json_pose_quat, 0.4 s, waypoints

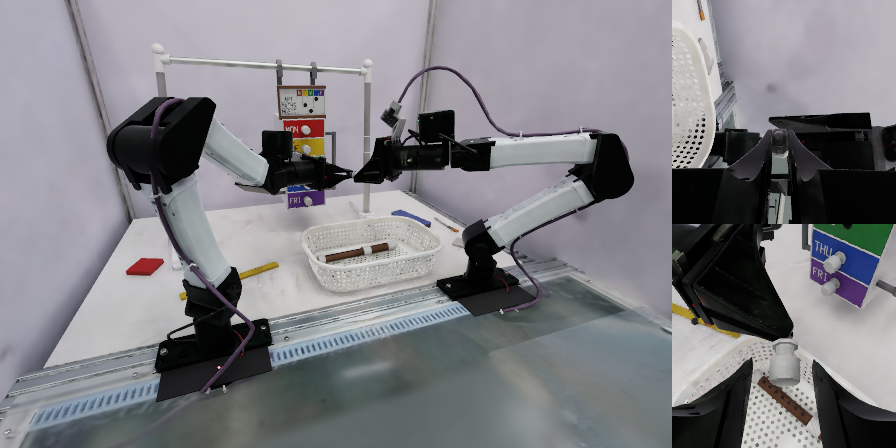R 199 -73 254, 72 68 -13, 68 -73 -6, 44. L 232 -39 251, 35 -93 -10, 0 -11 99, 9. Camera -499 243 456, 86 -30 -40, -33 -94 0
{"right": {"position": [0.199, -0.073, 0.254], "rotation": [0.262, -0.708, -0.254, -0.604], "gripper": 0.044}, "left": {"position": [0.232, -0.039, 0.251], "rotation": [0.658, 0.731, 0.118, 0.134], "gripper": 0.009}}

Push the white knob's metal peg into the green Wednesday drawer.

{"right": {"position": [0.199, -0.072, 0.255], "rotation": [0.263, -0.707, -0.254, -0.606], "gripper": 0.040}, "left": {"rotation": [0.659, 0.731, 0.118, 0.135], "gripper": 0.000}}
